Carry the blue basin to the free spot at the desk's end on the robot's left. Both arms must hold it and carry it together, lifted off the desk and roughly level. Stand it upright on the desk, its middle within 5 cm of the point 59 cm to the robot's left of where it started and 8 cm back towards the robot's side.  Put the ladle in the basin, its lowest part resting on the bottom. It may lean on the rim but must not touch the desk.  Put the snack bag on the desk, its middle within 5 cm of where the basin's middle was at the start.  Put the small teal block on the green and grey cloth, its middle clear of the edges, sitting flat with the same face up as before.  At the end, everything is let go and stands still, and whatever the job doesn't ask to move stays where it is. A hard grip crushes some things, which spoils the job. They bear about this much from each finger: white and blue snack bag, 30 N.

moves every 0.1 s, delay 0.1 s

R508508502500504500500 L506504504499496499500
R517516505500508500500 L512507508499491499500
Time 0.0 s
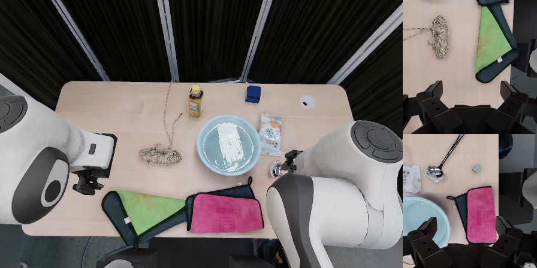C568 R560654273498600497492497400085e553567158 L436649283501600500494500400085e428567165

R527526507500513499500 L522514516498484498495
R534535509500516499500 L530519522496479498495
R538540509500517499500 L535523526495475498494
R539541509500517498500 L536525529494473497500
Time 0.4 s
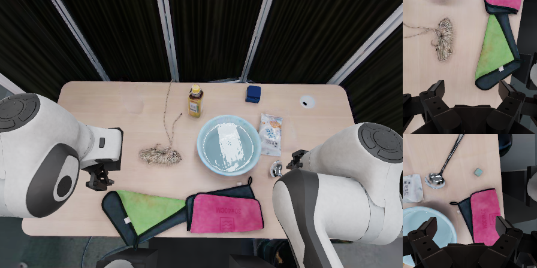C568 R566659275497600498481498402085e552565162 L441652286504600500509500400080e429565169

R538540509500518498500 L536526531494472497495
R538539509500518498500 L535526532494472497500
R538539509500518498500 L535526532494472497495
R538539509500517498500 L535525532494472497500
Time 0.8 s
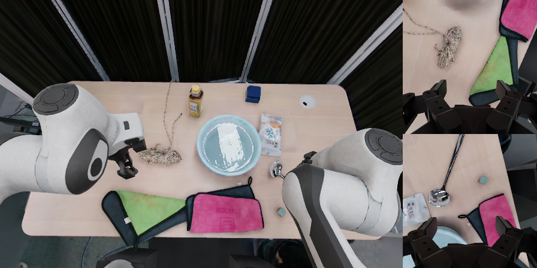C568 R576669278497600499464498407085e552562171 L452659294507600497535495406074e432561181

R538539508500517498500 L535525532494472497500
R538540508500517498500 L535525532494471497500
R536538508499517498500 L533524530494473497494
R532534507499515498500 L529522527495476497494
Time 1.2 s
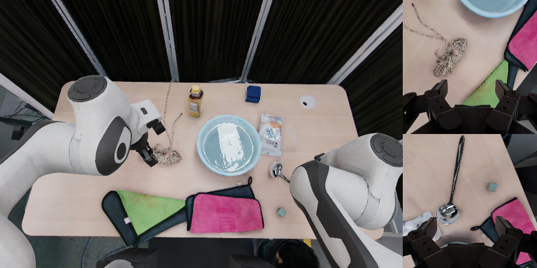C568 R586679281498600501449499414085e554560182 L463665301512599495558490419070e434559194

R528528507499513498500 L524519524495479497500
R521519507499509498500 L516513518496485498500
R517514506500507498500 L513511515497488498500
R514511505500505498500 L512509513498489499500
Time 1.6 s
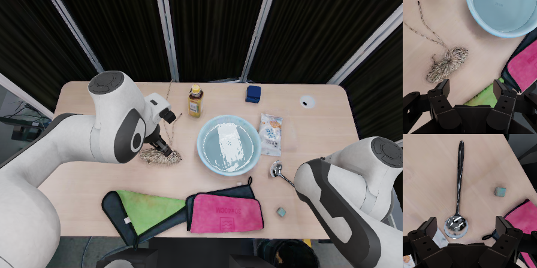C568 R593687282498600500439499421085e557559191 L470670307515599494572485432065e436559204

R513510504500505498500 L512509512498490499500
R512509503500504498500 L511509510498491499500
R512508503500504498500 L510508510498492499500
R512508502500504498500 L509508509498492499500
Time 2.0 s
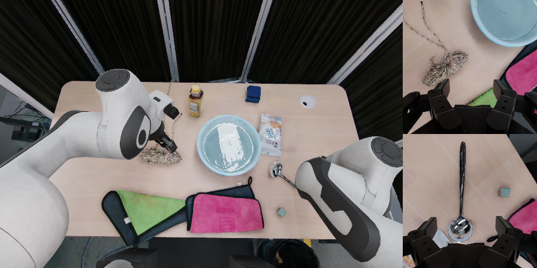C568 R595689283498600500436499423085e558559194 L473672309516599494577484438065e436559208

R512508502500504498500 L509508509498492499500
R512509502500503499500 L510508509499492498500
R510507502 L508507508499494499500
R508506502 L505505506499496499500
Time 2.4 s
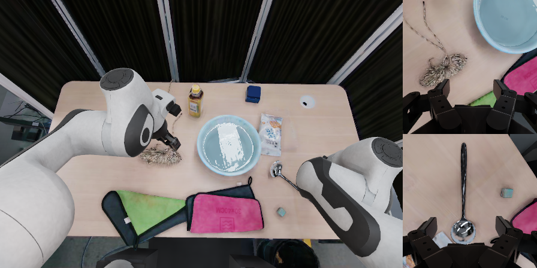C568 R597690283499600501434500424085e559559196 L475673311517598494580483443065e436560210

R507504501 L503504504499497499500
R506503501 L502503503
R506503501 L502503503
R505503501 L502503503
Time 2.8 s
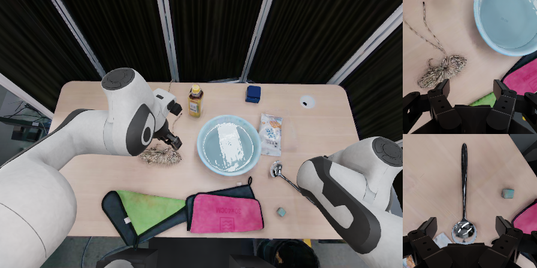C568 R597691284499600500434499425085e559559197 L475674311518598494581482444065e437560211

R505503500 L502503503
R503503500 L501503502
R502502500 L501502501
hold
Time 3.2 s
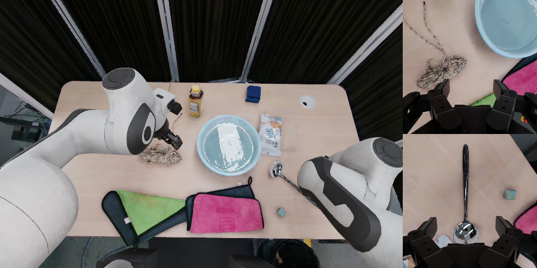C568 R598692284499600501434500425085e560559198 L476674312518598494582482446065e437560212

hold
hold
hold
R503509497500501500490 L505504502500497500500
R506518494500501500490 L511510505499493500500
